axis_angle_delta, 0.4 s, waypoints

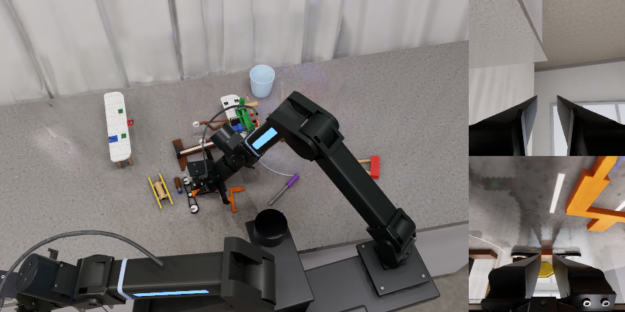R 347 109 17, -2 70 -72, -100 -4 -1, 16. L 84 498 260, 23 72 -65, -95 31 1, 23. Camera -237 174 1146, 50 -14 -85, -28 -96 0

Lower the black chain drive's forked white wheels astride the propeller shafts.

right position: 0.1 0.0 3.5; rotation: 0.60 -0.53 -0.60 0.3; gripper: 0.0
left position: -0.1 0.0 0.0; rotation: -0.20 0.29 -0.94 0.7; gripper: 2.2
